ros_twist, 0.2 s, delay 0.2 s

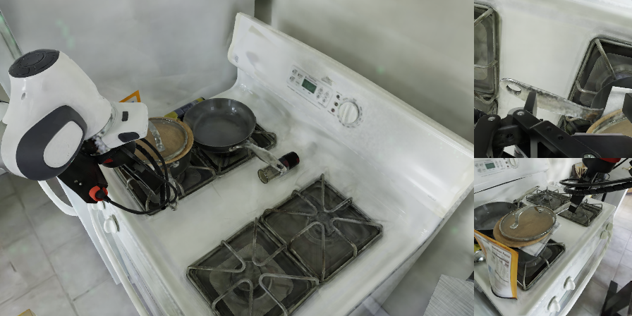R 456 193 182, 28 -3 -96, -14 99 -7, 88. Camera 288 -301 791, 44 51 -74, 76 -65 0

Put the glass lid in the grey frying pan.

twist: {linear: {x: 0.037, y: 0.033, z: 0.055}, angular: {x: 0.10, y: 0.00, z: 0.66}}
gripper: {position: 0.088}
